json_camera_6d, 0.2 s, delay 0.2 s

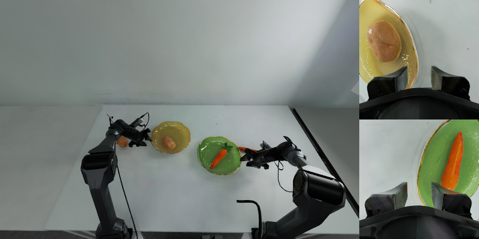R 342 219 853, -46 41 79, -77 -63 -12, 37. L -185 129 945, 48 42 77, -77 62 14, 36. Camera 851, -1 -67 -74
{"right": {"position": [0.342, 0.219, 0.853], "rotation": [-0.446, 0.665, -0.599, -0.769, -0.627, -0.123], "gripper": 0.037}, "left": {"position": [-0.185, 0.129, 0.945], "rotation": [0.421, 0.660, -0.622, -0.768, 0.624, 0.143], "gripper": 0.036}}

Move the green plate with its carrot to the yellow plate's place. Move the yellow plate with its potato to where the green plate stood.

{"right": {"position": [0.326, 0.234, 0.882], "rotation": [-0.443, 0.672, -0.594, -0.776, -0.619, -0.120], "gripper": 0.034}, "left": {"position": [-0.165, 0.140, 0.972], "rotation": [0.412, 0.671, -0.616, -0.774, 0.615, 0.152], "gripper": 0.034}}
